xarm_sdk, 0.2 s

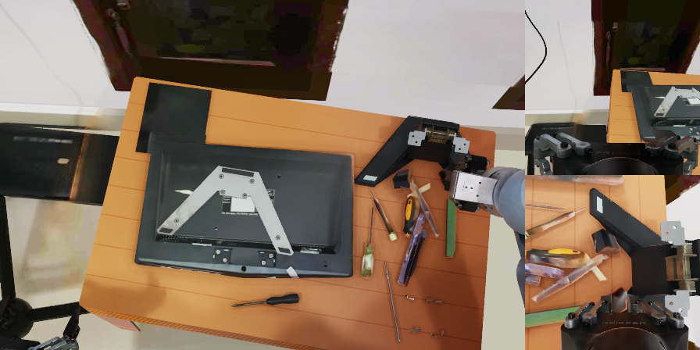R 453 -339 17, 41 8 -91, 88 -29 38, 22. L 292 327 188, 78 -22 -59, -25 -97 4, 103. Camera 153 29 1135, 29 -3 -96, -12 -99 0
right.set_servo_cartesian([452.7, -338.6, 16.6, 157.5, -11.0, 76.5])
right.set_gripper_position(182)
left.set_servo_cartesian([292.4, 327.1, 188.4, 176.4, -53.8, -11.5])
left.set_gripper_position(850)

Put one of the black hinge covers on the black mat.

right.set_servo_cartesian([448.2, -332.0, 16.4, 157.4, -11.1, 69.1])
right.set_gripper_position(166)
